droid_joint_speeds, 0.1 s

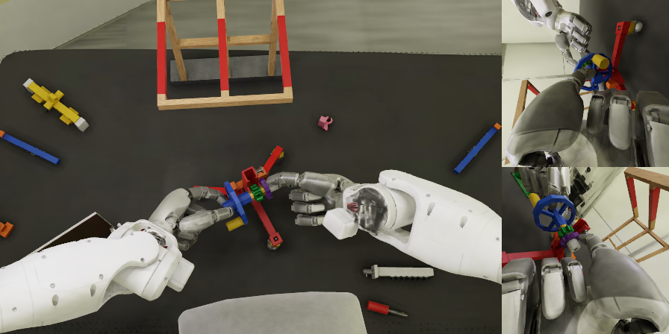R joints 86 -43 -23 94 31 -8 -18, 438 3 125, 4 100 -2, 0 2 100, 29, tips -50 -71 197, -46 -107 197, -28 -73 100, -8 -77 94, 10 -85 84. L joints 90 -61 -28 121 -12 -39 -16, 393 81 126, 16 -88 -45, 54 46 -71, 15, tips -45 82 190, -47 108 191, -28 77 99, -7 79 94, 11 85 83. Camera 170 35 1015, 32 1 -95, 2 -100 0

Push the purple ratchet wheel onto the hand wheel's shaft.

[0.02, -0.09, -0.02, 0.03, -0.03, 0.04, -0.02, 0.66, 0.000, 0.000, 0.000, 0.000, 0.000, 0.000, 0.000, 0.000, 0.000, 0.000, 0.000, 0.000, 0.000, 0.000, 0.000, 0.02, 0.01, 0.01, 0.01, 0.02, -0.01, -0.04, 1.00, 0.000, 0.000, 0.000, 0.000, 0.000, 0.000, 0.000, 0.000, 0.000, 0.000, 0.000, 0.000, 0.000, 0.000, 0.000]
